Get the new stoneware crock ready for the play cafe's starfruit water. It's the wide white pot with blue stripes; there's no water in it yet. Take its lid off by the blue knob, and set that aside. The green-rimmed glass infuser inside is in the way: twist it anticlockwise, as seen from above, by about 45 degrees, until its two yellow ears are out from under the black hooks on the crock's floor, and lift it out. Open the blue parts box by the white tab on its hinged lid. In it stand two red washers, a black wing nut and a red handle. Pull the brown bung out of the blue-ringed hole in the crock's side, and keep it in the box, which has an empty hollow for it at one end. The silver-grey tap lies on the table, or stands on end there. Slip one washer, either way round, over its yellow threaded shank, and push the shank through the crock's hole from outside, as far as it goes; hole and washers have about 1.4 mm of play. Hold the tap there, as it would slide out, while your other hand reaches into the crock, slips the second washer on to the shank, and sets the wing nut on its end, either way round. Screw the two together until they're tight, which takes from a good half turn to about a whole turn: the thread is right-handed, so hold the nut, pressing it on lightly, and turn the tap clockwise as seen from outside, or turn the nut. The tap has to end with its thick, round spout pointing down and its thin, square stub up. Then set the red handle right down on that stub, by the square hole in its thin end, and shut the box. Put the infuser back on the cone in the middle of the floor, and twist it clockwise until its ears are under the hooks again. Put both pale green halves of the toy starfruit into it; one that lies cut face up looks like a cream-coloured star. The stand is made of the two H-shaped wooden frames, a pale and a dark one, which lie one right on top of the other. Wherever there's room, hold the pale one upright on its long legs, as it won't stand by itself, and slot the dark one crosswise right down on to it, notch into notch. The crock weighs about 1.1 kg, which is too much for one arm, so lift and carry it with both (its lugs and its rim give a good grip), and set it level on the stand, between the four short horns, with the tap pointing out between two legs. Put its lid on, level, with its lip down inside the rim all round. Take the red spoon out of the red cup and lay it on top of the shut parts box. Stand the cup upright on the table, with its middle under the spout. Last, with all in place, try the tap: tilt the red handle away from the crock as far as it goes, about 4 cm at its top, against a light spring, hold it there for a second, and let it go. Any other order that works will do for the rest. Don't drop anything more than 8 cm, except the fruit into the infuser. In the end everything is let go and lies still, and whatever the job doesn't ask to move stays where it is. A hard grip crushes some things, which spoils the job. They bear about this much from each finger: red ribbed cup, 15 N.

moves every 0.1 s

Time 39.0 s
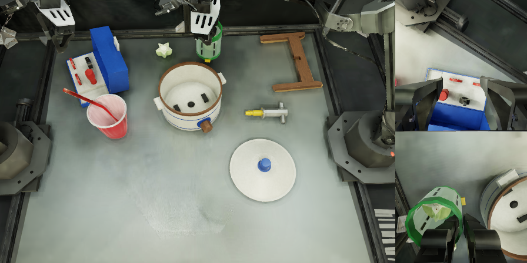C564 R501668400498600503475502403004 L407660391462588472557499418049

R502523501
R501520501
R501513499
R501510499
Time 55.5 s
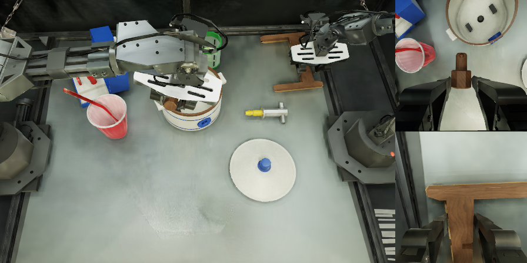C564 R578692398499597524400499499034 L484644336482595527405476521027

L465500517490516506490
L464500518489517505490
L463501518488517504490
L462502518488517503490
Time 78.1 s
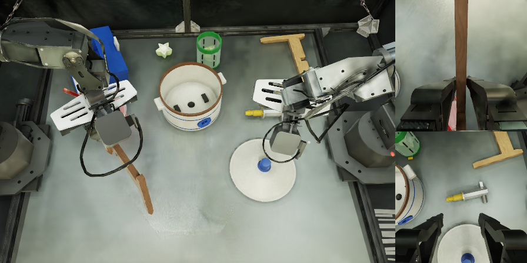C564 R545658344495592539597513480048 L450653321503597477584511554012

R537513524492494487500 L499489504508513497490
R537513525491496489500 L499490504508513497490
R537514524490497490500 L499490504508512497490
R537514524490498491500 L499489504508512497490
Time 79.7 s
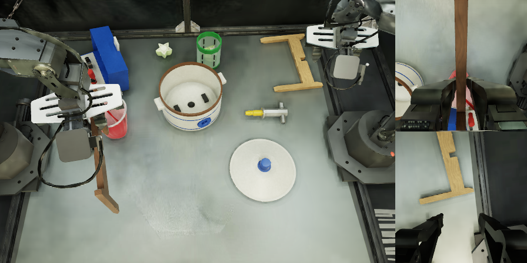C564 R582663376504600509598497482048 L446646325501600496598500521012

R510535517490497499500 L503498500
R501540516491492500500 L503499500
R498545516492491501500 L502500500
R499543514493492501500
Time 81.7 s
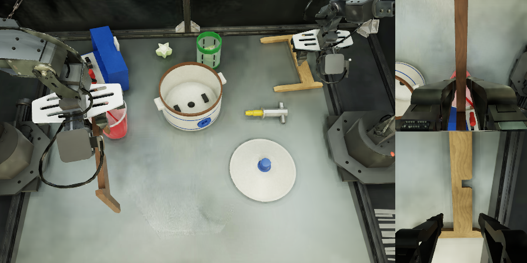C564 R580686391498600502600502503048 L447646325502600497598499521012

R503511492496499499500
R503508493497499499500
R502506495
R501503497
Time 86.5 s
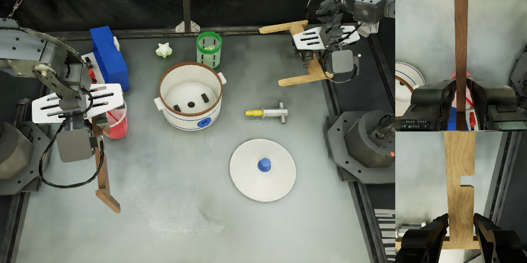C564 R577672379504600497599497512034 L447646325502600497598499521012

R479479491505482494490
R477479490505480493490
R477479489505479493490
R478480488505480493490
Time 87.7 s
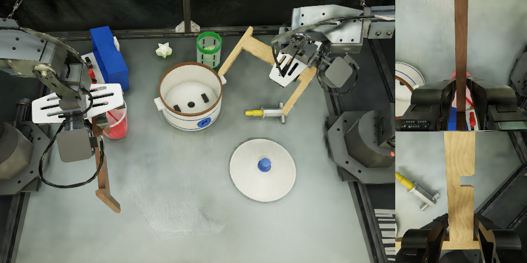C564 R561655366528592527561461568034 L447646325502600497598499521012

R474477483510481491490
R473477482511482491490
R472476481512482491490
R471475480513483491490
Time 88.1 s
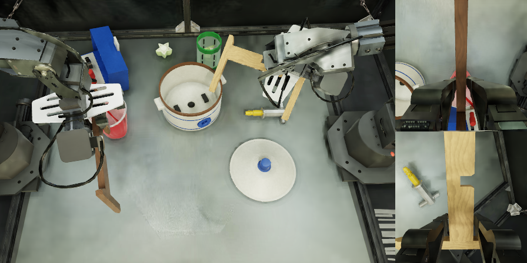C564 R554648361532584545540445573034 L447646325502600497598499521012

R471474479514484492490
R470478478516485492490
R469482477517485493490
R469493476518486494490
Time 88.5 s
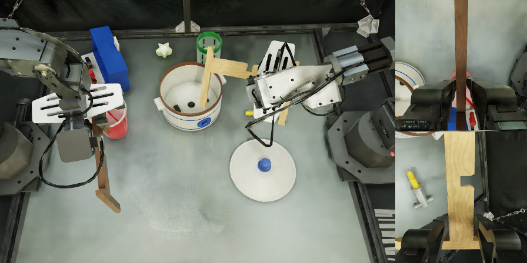C564 R545643355531570565520429567034 L447646325502600497598499521012

R469500476518486495490
R468507476518487497490
R468509476519487497490
R467510475519486499490
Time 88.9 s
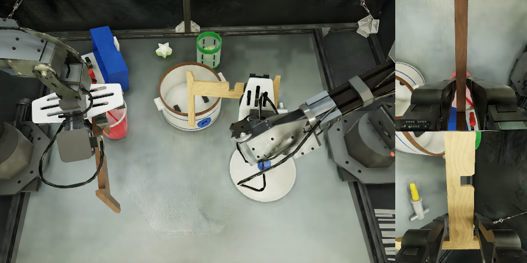C564 R535647348523552582506415552034 L447646325502600497598499521012

R467510474519486500490
R477504481513490502490
R477504481512491503490
R473506478514489504490
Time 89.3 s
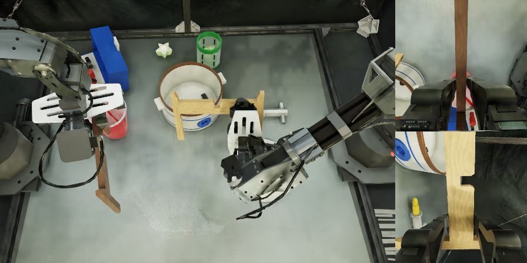C564 R527652343513536592500407536034 L447646325502600497598499521012

R477504481511491503490
R476504477512490504490
R472506476514489506490
R477503478511490506490
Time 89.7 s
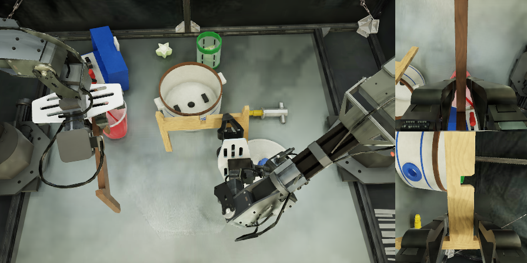C564 R519656337502522598499402522034 L447646325502600497598499521012

R476504476510489506490 L506502501
R472505474512488508490 L512504502
R476503477510490507490 L511503502
R479505477508491507490 L520507506
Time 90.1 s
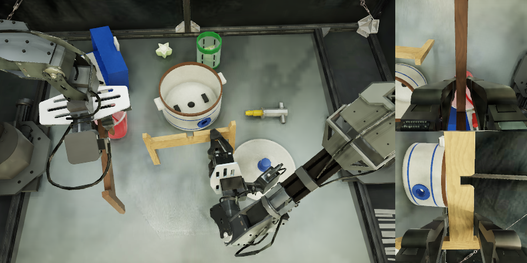C564 R512661331490510599502401510034 L450647325501600497598500520012

R479507478508491508490 L530511508500500500490
R483504482506492507490 L527510508
R488504486503494505490 L528510509
R491505488502496505490 L532512509
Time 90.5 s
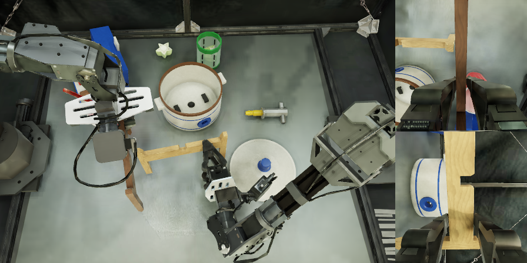C564 R507666328483503599505400504034 L460652327500600497598500520012

R493504490501497504490 L530512509
R495502491500497504490 L530513509
R496501491500498503490 L532515509
R497500492 L525511508
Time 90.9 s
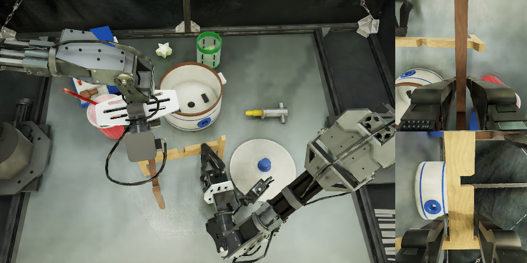C564 R506668327483500598508400502034 L470658330500600497598500520012

R497498492 L522509508
R497498493498498501490 L520509507
R497498493498498501490 L519508507
R497498493498498501490 L512504505
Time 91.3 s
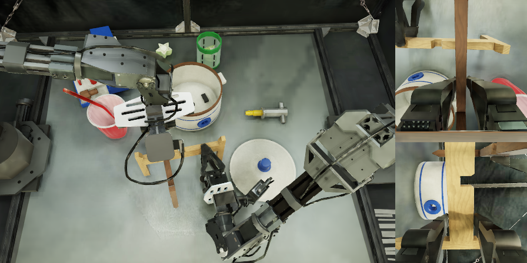C564 R506668327483500598508400501034 L477662331500600497598501520012

R497498493498498501490 L511502506
R498498494 L510502505
R498498494 L510502505
R498498494 L509501505
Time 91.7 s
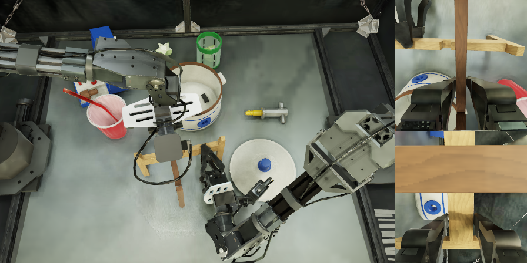C564 R506668327483500598508400502034 L480664332500600497598501520012

R498498494 L508501505
R498498494 L508500505
R498498494 L508500505
R498498494 L507499506
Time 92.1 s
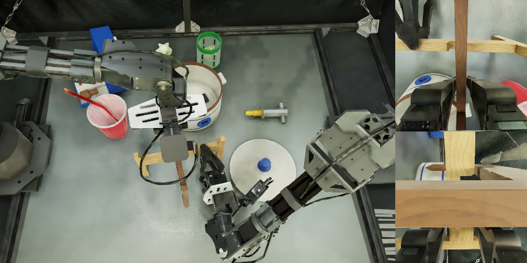C564 R506668327482500598508400502034 L482665332500600497598501520012

R499498494 L504498505
R499498495 L502497504
R499499495 L502496504
R500499496 L501495504
R500498496 L501496504
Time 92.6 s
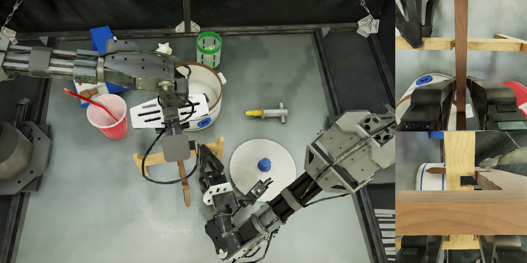C564 R506668326482501598508400502034 L483666333500600497598501520012

R500499496 L501496503
R500499496 L501496502
R500499496 L501496501
R500498496 L500496500
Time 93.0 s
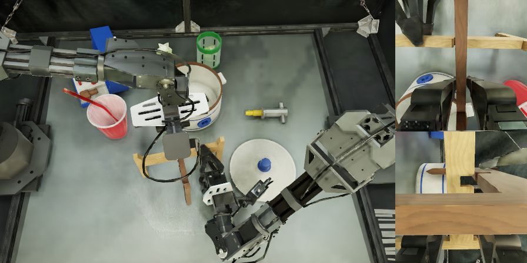C564 R506668326482501598508400502034 L483666333500600497598500521012

R500498496 L500496500
R500499496 L500497500
R500499496
R500499496
R500499497
R500499497
R500499497 L500501501
R500499497 L501501502500501500490
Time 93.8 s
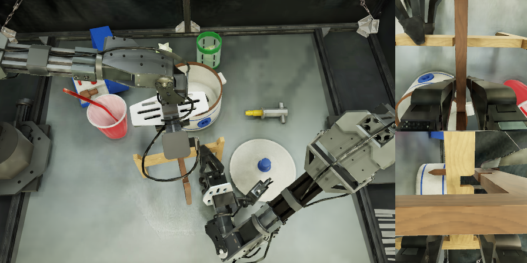C564 R506668326482501598508400502034 L483665333501600497598499520012

R500499497 L501502502
R500499497 L502501503500502500490
R500499497 L501502502
R500499497 L501502501
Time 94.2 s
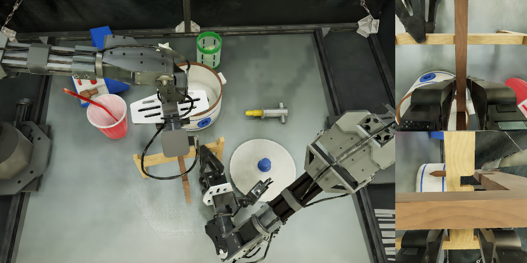C564 R506668326482501598508400502034 L484665334502600497598499519012

R500499497 L500504501
R500499497 L501505500
R500499497 L500508500
R500499497 L500511500
R500499497 L499514500
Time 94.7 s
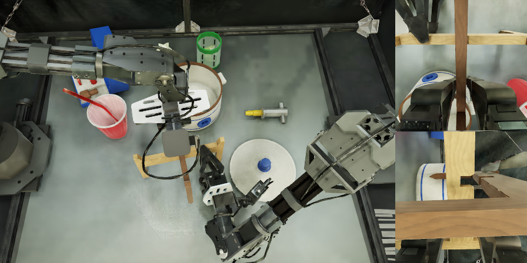C564 R506668326482501598508400502034 L485665334503600497598497518012

R500499497 L497517500
R500499497 L496519500
R500499497 L497519500500500503490
R500499497 L497519500500500503490
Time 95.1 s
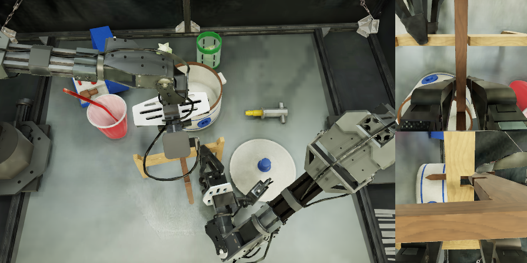C564 R506668326482501598508400502034 L485667334504600497598497518012

R500499497 L496518500500500503490
R500499497 L496518500500500503490
R500499497 L496519500500500504490
R500499497 L496520500500500504490
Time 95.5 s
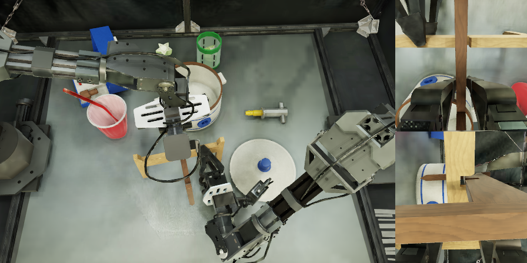C564 R506668326482501598508400502034 L485670334504600497598497518012

R500499497 L496520499500500503490
R500499497 L496517499
R500499497 L496516499500500503490
R500498497 L496517499500499503490
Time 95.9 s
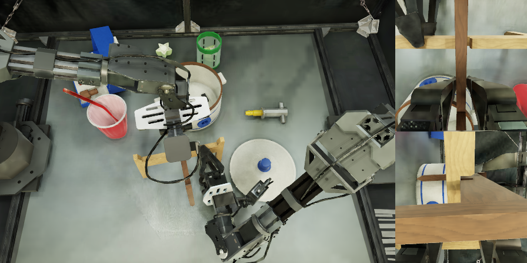C564 R506668326482501598508400502034 L485671334504600497598496518012

R500499497 L496517499500499503490
R500499498 L496516499500500504490
R500499498 L496516499500500504490
R500499498 L496515499500500504490
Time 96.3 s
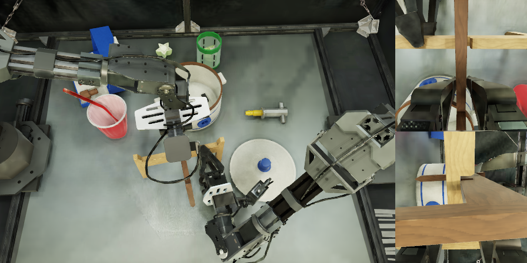C564 R506668326482501598508400502034 L485671334504600497598496518012

R500499497 L496515499501500504490
R500499498 L496515499501500504490
R500499498 L496513499500500503490
R500499497 L496513498500500503490
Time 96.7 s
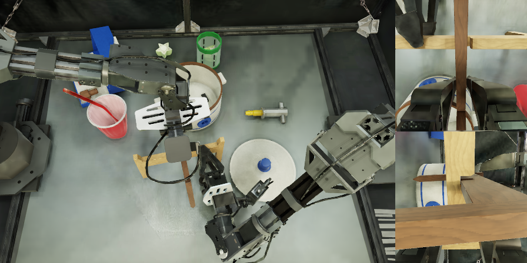C564 R506668326482501598508400502034 L485672334504600497598496518012

R500498498 L496513499500500503490
R500498498 L496513499500500503490
R500499498 L496512499500500503490
R500498498 L496512499500500503490
R500498498 L496512499500500503490
R500498497 L496512499500500503490
R500498498 L496512499500500503490
R500498498 L496512499500500503490
R500498497 L496512499500500503490
R500498498 L496511499501500503490
R500498498 L496509499502500503490
R500498498 L496506499503500504490
R500498497 L496502499505500504490
R500498497 L495500499506500504490
R500498498 L496497499506500504490
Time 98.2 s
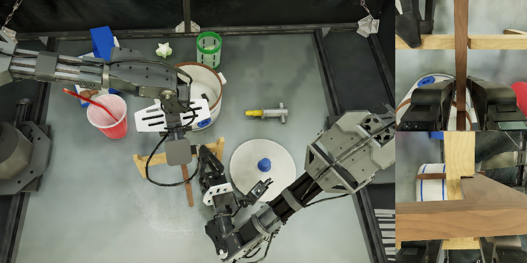C564 R506668326482501598508400502034 L484671335501600502598498519012

R500498498 L497496499505500503490
R500498498 L499495499503500502490
R500499498 L500497498
L500499496
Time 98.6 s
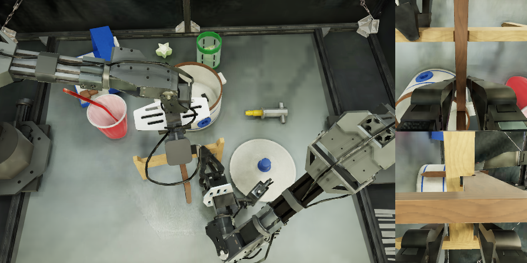C564 R506668326481501598508400503034 L484670336499600505598500519012

L500500496
L501500496
L501500496
L501500496
L500500496
L500501497
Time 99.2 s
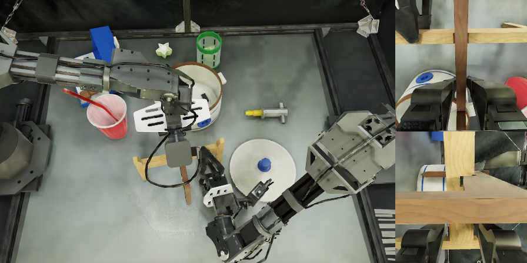C564 R506668325481501598508400503034 L484670335499600505598500519012

hold
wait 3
L500500498
L500500497
L500500496500499499490
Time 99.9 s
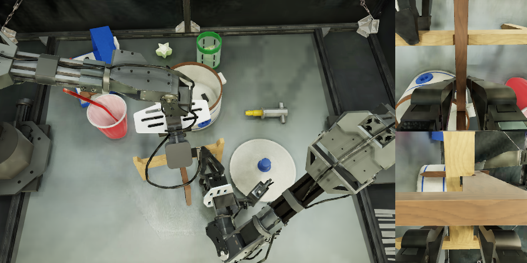C564 R506668325481501598508400503034 L484670334499600505598500519012

L500500496
L500499496
L499500498
hold
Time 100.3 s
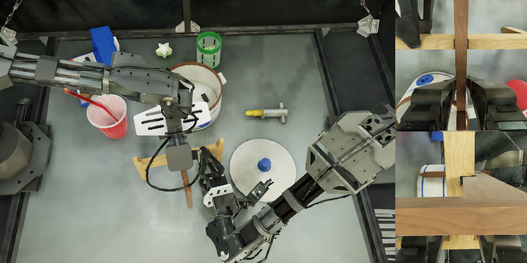C564 R506668325481501598508400503034 L484670333499600505598500520012

L499502500
L499503500
L498505500
L498506501
L498506501
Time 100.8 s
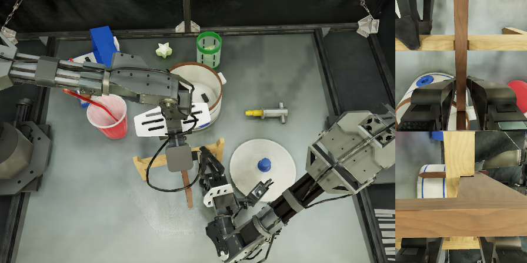C564 R506668325481502598508400503034 L484671333500600505598499520012

L498506501
L498506501
L498506501
L498504501
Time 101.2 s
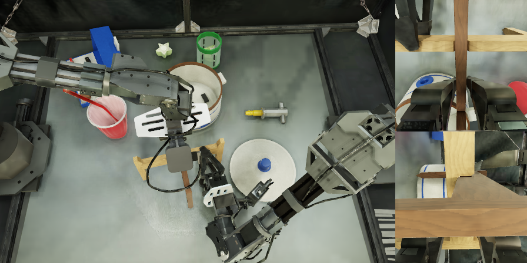C564 R506668325481502598508400503034 L484671333500600505598499520012

L498504501
L498504501
L498504501
L498503500
L498502500
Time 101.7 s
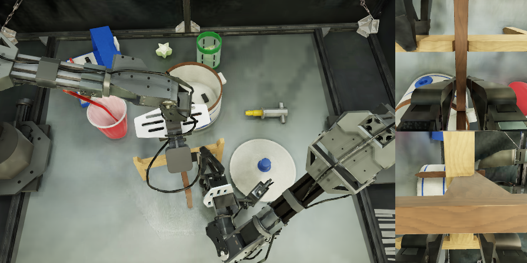C564 R506668325481502598508400503034 L484672333500600506598499520012

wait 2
L499501500
L499502500
L500503500
L500505500
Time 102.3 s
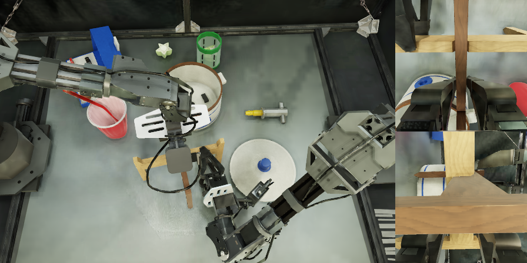C564 R506668325481502598508400503034 L484673333500600506598499520012

L500507500
L500507500
L500506500
L500504501
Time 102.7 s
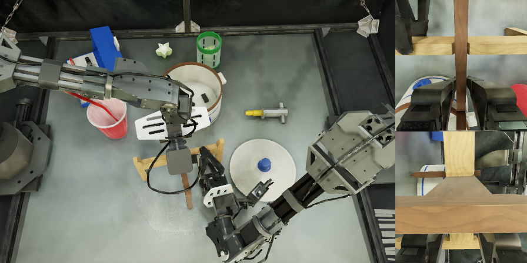C564 R506668325481502598508400503034 L484675333500600505598499520012

L500503501
L500502500
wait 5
R500500500500500500516 L500501500501499501523
R501500500500500500516 L500501500501499501523
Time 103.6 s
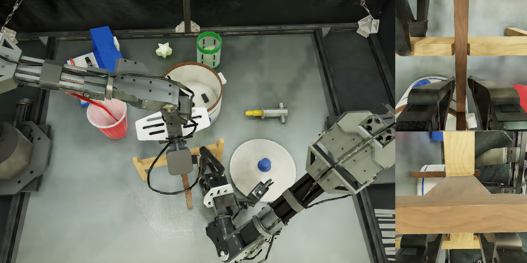C564 R506668325481502598508400504040 L484676333499600506598500520024

R501500500500500500514 L501500500500500500517
L502497501
L501497500
L501497500
L501497500
R501499495 L501492500
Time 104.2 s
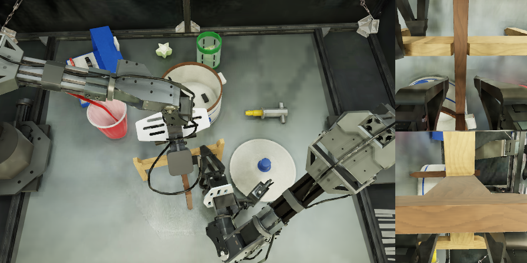C564 R506668325481502598508400504049 L483676333498600506598501520033

R502500490 L501487500
R504500481 L502477500
R505500472 L503468500
R507502471 L502465500
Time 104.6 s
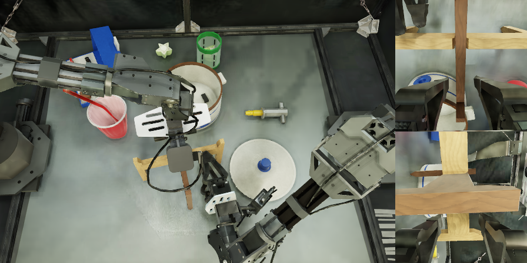C564 R507667320481502598510401504049 L483670333498600506598501521033

R508503474499500499500 L502465500
R512499486495503499500 L501470501500497497500
R516495496492506499500 L500476503500494496500
R522488507487509500500 L498481505500488494517
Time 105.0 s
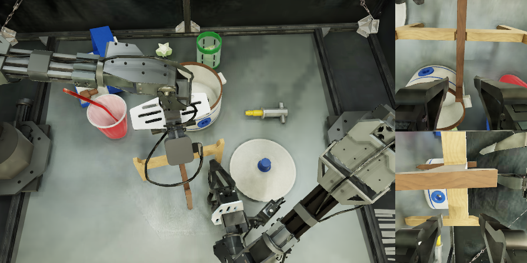C564 R512666316486509599510401511049 L483662333499600506597499525037

R527483513484511501500 L497484507500484492517
R529481517483512503500 L495487511500481492510
R528482520482512504500 L494491514500479492500
R528483521482513504500 L493492516500478492500
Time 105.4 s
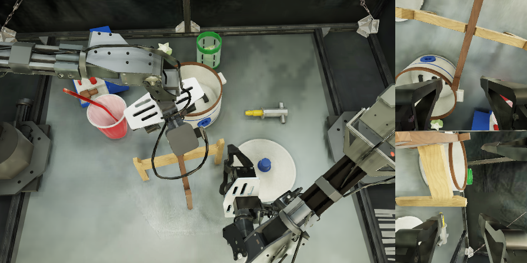C564 R522659320498530595516406530049 L482658335507599507588490546050

R527484520482513504500 L492493516499479492500
R524487519483514505500 L492492516499479492500
R521490517484514506500 L493493515499479492500
R516495517485515507500 L492494515499479492500
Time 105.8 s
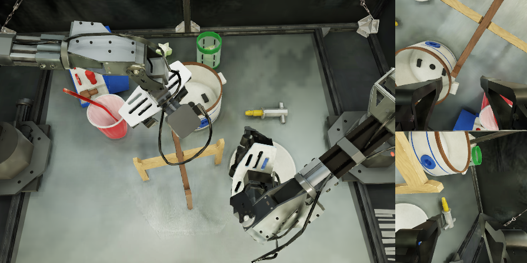C564 R530654325510550586529416545049 L479655339515598509572483567050

R512499517486515507500 L492495516498479492500
R508503517486516507500 L492495516498479492500
R505505517487517508500 L492496516498478492500
R505505516488517508500 L492501516497478492500
